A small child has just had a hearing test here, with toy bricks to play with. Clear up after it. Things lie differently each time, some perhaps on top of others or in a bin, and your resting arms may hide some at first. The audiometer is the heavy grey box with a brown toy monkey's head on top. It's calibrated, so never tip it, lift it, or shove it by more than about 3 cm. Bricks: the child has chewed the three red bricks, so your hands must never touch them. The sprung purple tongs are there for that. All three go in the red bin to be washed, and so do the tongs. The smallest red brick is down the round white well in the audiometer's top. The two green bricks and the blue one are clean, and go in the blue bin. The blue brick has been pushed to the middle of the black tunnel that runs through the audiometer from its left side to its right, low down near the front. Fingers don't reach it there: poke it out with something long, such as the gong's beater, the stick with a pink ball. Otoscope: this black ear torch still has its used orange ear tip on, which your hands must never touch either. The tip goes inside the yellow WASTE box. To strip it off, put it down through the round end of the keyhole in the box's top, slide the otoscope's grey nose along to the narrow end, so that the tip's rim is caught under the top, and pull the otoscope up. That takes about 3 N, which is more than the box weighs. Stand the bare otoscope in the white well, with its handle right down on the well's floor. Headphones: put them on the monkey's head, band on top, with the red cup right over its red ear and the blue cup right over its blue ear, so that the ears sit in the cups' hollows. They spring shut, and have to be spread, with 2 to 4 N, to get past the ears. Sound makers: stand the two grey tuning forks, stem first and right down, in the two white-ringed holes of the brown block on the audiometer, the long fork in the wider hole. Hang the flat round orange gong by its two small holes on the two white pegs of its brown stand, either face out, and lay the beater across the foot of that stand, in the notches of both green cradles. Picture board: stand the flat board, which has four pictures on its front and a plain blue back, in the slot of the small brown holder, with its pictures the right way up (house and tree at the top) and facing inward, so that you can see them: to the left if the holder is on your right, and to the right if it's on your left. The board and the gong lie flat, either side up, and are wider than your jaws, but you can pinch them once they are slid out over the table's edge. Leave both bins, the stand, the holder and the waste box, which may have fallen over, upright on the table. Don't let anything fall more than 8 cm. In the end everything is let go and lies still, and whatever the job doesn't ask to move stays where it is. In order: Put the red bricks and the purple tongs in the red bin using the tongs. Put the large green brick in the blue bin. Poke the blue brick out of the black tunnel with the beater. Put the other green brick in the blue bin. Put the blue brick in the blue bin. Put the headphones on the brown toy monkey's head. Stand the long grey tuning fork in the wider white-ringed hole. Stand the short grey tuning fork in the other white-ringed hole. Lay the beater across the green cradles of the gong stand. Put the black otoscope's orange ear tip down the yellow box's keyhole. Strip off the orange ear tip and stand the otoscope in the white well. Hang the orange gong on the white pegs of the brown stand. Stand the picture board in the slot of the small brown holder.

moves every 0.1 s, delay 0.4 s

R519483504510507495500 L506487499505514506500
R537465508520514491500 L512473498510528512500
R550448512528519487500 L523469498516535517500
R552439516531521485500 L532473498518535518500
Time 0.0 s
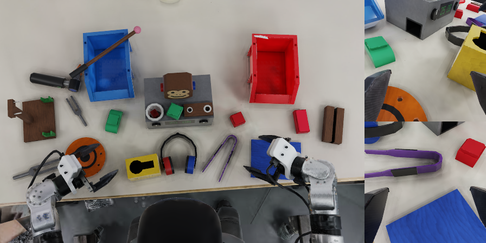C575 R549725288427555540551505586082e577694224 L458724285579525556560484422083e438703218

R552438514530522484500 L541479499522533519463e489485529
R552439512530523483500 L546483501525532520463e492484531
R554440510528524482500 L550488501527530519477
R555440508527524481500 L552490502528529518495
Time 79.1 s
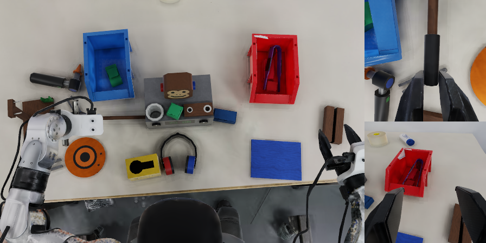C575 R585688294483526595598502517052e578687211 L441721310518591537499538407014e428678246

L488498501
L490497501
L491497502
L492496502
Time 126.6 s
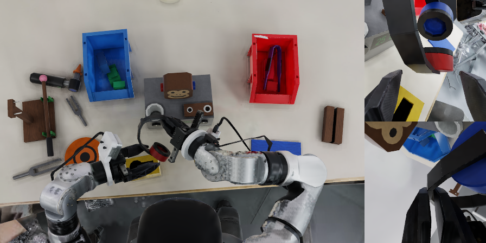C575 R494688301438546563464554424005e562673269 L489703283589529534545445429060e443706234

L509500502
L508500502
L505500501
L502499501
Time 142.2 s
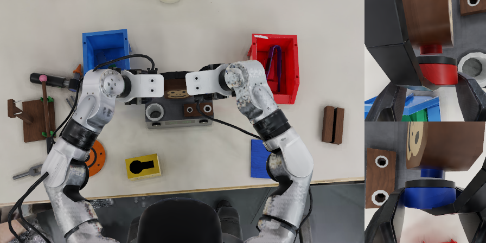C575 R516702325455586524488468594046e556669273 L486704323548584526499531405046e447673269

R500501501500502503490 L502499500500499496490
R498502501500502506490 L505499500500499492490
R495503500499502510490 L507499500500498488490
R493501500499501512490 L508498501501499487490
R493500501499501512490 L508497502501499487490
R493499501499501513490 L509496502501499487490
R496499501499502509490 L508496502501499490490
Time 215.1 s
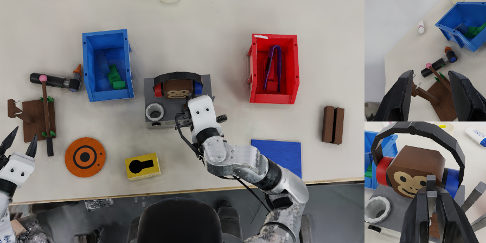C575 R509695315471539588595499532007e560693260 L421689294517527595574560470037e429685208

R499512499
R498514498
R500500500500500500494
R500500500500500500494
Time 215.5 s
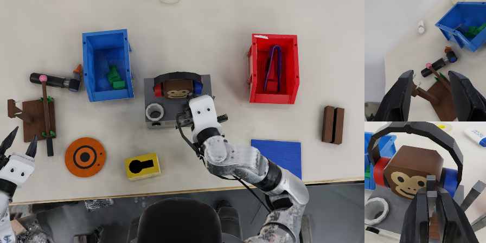C575 R509695316471538588595500531007e560694260 L421689294517527595574560470037e429685208

hold
hold
hold
R500503499
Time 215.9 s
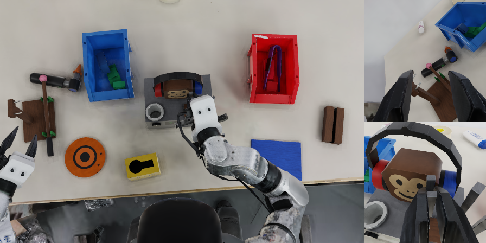C575 R509695316471535589595501530007e560694259 L421689294517527595574560470037e429685208

R500505499
R500505500
R500505500
R500505499
R499505499
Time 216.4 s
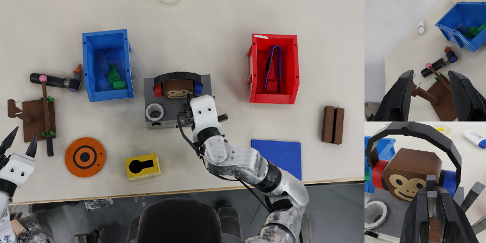C575 R510695317471535589595501530007e560694259 L421689294517527595574560470037e429685208

R499505499
R499506499
R499506498
R499505498
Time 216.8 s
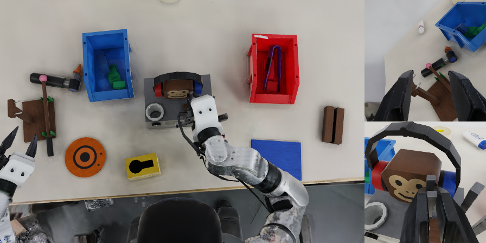C575 R510695317471534589595502530007e561695259 L421689294517527595574560470037e429685208

R499505498
R499505498
R499504498
R499504498
R499504498
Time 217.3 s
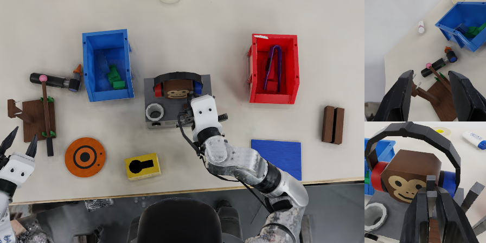C575 R510695317472534590595502530007e560695259 L421689294517527595574560470037e429685208

R499504498
R499503498
R499503499
R499503499
R500503499
R500503499
R500502499
R501502498
R501502498
R500502497
R500502497
R500502498
R499502498
R499502498
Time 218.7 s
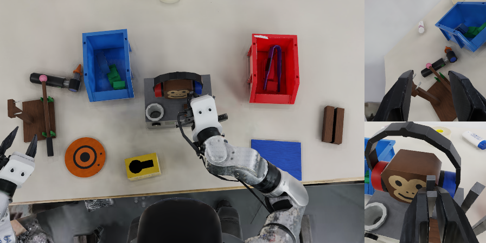C575 R510695317472534590595502530007e560695259 L421689294517527595574560470037e429685208

R498502499
R498502499
R498502499
R498501500
R498501501
R499500501
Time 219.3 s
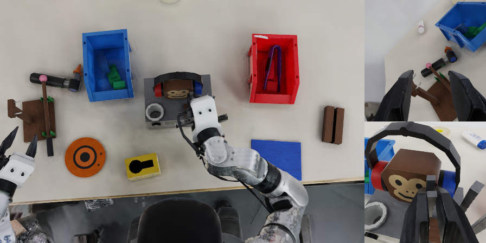C575 R510695317472534590596501529007e560695259 L421689294517527595574560470037e429685208

R500500500
hold
R499500499
hold
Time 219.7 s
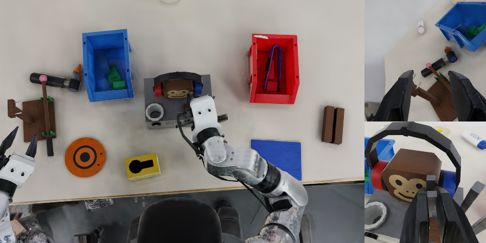C575 R510695317472535590596501529007e560695259 L421689294517527595574560470037e429685208

hold
R500500501
R500500502
hold
hold
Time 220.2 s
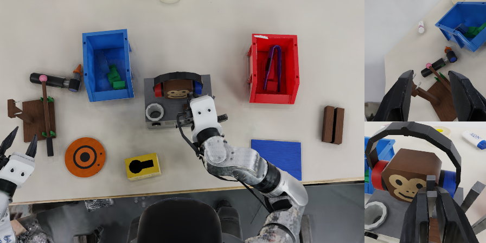C575 R509695317472535590596501529007e560695259 L421689294517527595574560470037e429685208

R500498500
R500498500
hold
R500500500
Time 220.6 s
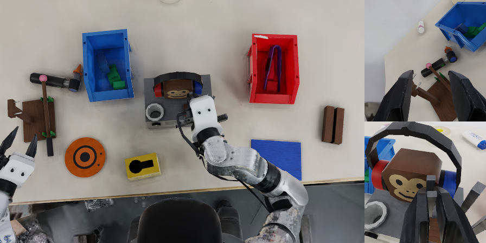C575 R509695317472535589595500530007e560695259 L421689294517527595574560470037e429685208

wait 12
R500502500
R500502500
R500502500
R500502499499500499494
R501502498498500499494
R501501498
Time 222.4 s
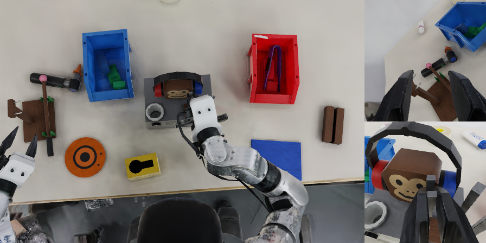C575 R509695317472535589595501530007e560694259 L421689294517527595574560470037e429685208

R500502498
R500502499
R500502500501499500494
R500502501
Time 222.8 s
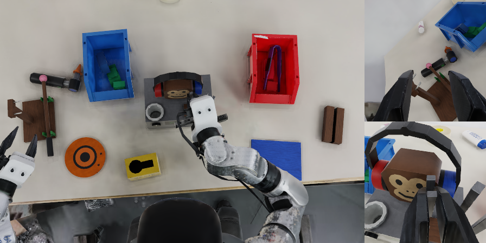C575 R510695316472535589596501529007e560694259 L421689294517527595574560470037e429685208

hold
R501502500
R501502498498500499494
R502502497497500499494
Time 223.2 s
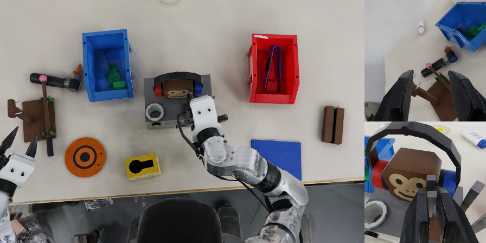C575 R510695316472535589595500530007e560694259 L421689294517527595574560470037e429685208

R501502498497500499494
R501502499
R501502500500500500494
R500502501
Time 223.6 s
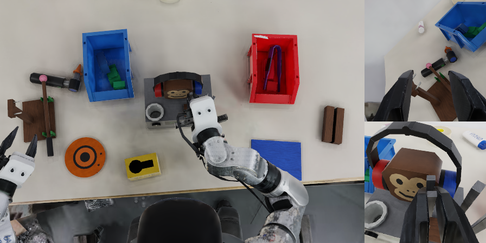C575 R509695316472535589595500530007e560695259 L421689294517527595574560470037e429685208

R501502501
R501502500
R501502500
R501502499
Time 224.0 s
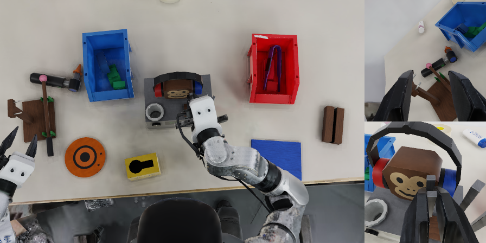C575 R510695316472536589595500530007e560694259 L421689294517527595574560470037e429685208

R502502499
R502501499
R500500500
hold
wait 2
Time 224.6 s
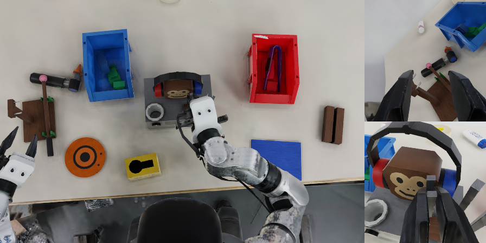C575 R510695316472536589595500530007e560694259 L421689294517527595574560470037e429685208

hold
hold
hold
hold
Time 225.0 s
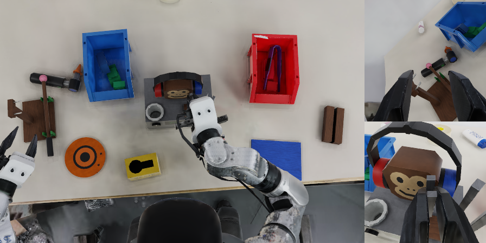C575 R510695316472536589595500530007e560694259 L421689294517527595574560470037e429685208

R499499499499500499494
R498497498497500498494
R498497499497500498494
R499498500
R500498501
R500497501
R500497501
R500497501
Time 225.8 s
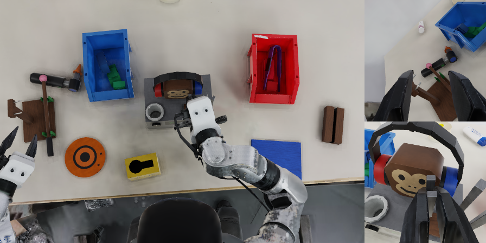C575 R509695315473540588595497530007e560693261 L421689294517527595574560470037e429685208

R500497501
R500497501
R500498501
R500498501
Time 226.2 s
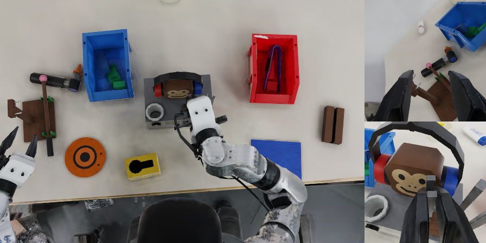C575 R509695315473540588595497530007e559693261 L421689294517527595574560470037e429685208

R500498501
R500498501
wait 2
R499499500498500501494
R499499500495500501494
R499499500496500501494
hold
R500498501
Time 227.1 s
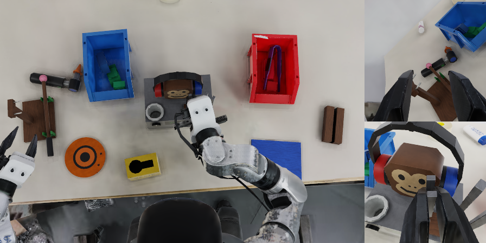C575 R509695315473540587595498530007e559693261 L421689294517527595574560470037e429685208

R500498501
R500498501
R500497501
R500498500
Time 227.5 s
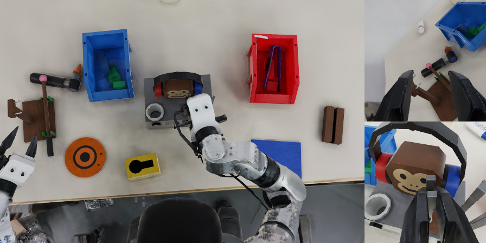C575 R509695315472544586595500531007e559693262 L421689294517527595574560470037e429685208

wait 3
R500501500
R500502500
R500503500
R500504500
R500504500
R499504500
R499507500
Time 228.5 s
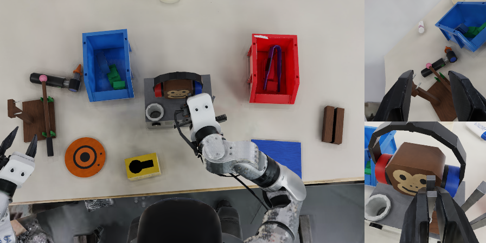C575 R509695315473544586595500530007e559693262 L421689294517527595574560470037e429685208

R500500500
R500500500500500500494
hold
hold
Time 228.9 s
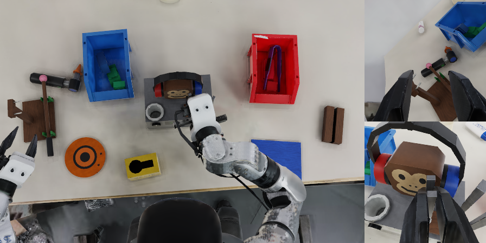C575 R509695315473543586595501530007e559693261 L421689294517527595574560470037e429685208

hold
hold
R500502501
hold
